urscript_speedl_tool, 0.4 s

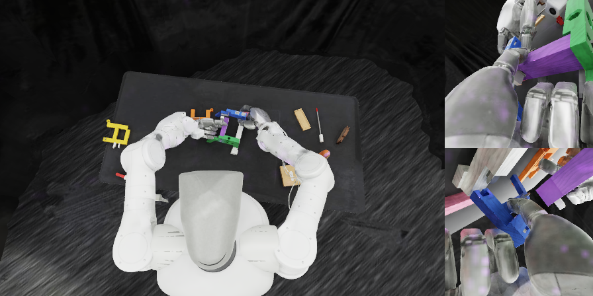R 71 1226 540, -73 64 24, -32 0 -95, 9, tips -39 -86 194, -40 -102 194, -24 -78 98, -3 -82 92, 18 -87 80. L 3 1204 480, 100 2 -8, -2 100 0, 31, tips -45 74 197, -45 114 198, -25 75 101, -5 78 96, 15 80 86. Camera 1288, -1 96 30, 100 1 0

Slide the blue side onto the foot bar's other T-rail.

speedl(in_tool([0.001, 0.003, 0.001, 0.00, -0.01, 0.03]), a=5) # right
rq_move(255) # right
set_thumb([0.000, 0.000, 0.000]) # right
set_index([0.000, 0.000, 0.000]) # right
set_middle([0.000, 0.000, 0.000]) # right
set_ring([0.000, 0.000, 0.000]) # right
set_little([0.000, 0.000, 0.000]) # right
speedl(in_tool([-0.004, -0.001, -0.002, 0.01, -0.01, 0.01]), a=5) # left
rq_move(255) # left
set_thumb([0.000, 0.000, 0.000]) # left
set_index([0.000, 0.000, 0.000]) # left
set_middle([0.000, 0.000, 0.000]) # left
set_ring([0.000, 0.000, 0.000]) # left
set_little([0.000, 0.000, 0.000]) # left
